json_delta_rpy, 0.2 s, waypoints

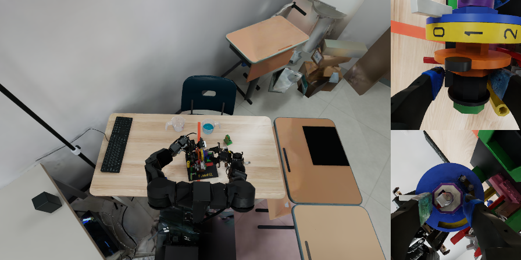R 343 -47 88, 31 88 -36, -64 -8 -76, 32. L 334 26 92, 7 -33 -94, -98 -21 0, 51. Camera -172 31 1268, 50 0 -87, 3 -100 2

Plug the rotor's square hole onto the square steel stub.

{"right": {"position": {"x": -0.8, "y": 0.8, "z": 0.0}, "rotation": {"roll": 0.2, "pitch": 0.0, "yaw": 0.1}, "grip": 0.00}, "left": {"position": {"x": -0.8, "y": -0.4, "z": 0.0}, "rotation": {"roll": -0.1, "pitch": 0.6, "yaw": -0.2}, "grip": 0.12}}
